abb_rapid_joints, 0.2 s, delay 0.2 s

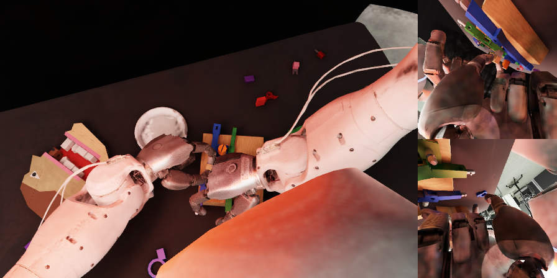R joints 112 -18 -61 110 -69 -38 2, 280 19 102, -30 40 -87, -81 -59 1, 26, tips -52 -75 197, -49 -109 197, -28 -77 96, -8 -81 89, 9 -88 81. L joints 64 -42 -1 84 -92 -5 23, 382 -20 89, -31 -64 -70, 86 -51 9, 11, tips -49 83 191, -48 103 192, -29 79 95, -10 81 92, 9 87 82. Camera 186 62 801, 34 -14 -93, -37 -93 0
T_ROB_R: MoveAbsJ [111.6,-18.4,-61.1,110.1,-69.3,-38.4,1.9], vmax, fine, tool0;
T_ROB_R: g_MoveTo 26.4;
T_ROB_R: Set_thumb [-52.3,-74.8,196.7];
T_ROB_R: Set_index [-48.8,-109.1,196.9];
T_ROB_R: Set_middle [-28.1,-76.7,96.2];
T_ROB_R: Set_ring [-8.0,-81.2,89.4];
T_ROB_R: Set_little [9.5,-88.5,80.7];
T_ROB_L: MoveAbsJ [64.2,-41.9,-1.2,84.2,-92.2,-5.1,22.7], vmax, fine, tool0;
T_ROB_L: g_MoveTo 10.5;
T_ROB_L: Set_thumb [-49.2,82.9,190.9];
T_ROB_L: Set_index [-47.9,103.0,191.6];
T_ROB_L: Set_middle [-28.7,78.7,95.3];
T_ROB_L: Set_ring [-9.7,80.8,91.6];
T_ROB_L: Set_little [8.8,87.5,81.6];

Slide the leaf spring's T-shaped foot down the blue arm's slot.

T_ROB_R: g_MoveTo 29.1;
T_ROB_R: Set_index [-48.7,-108.7,196.7];
T_ROB_R: Set_middle [-28.0,-76.6,96.3];
T_ROB_L: MoveAbsJ [63.8,-42.2,-1.2,84.8,-92.3,-5.7,21.8], vmax, fine, tool0;
T_ROB_L: g_MoveTo 0.0;
T_ROB_L: Set_thumb [-49.3,82.9,190.9];
T_ROB_L: Set_index [-47.9,102.8,191.5];
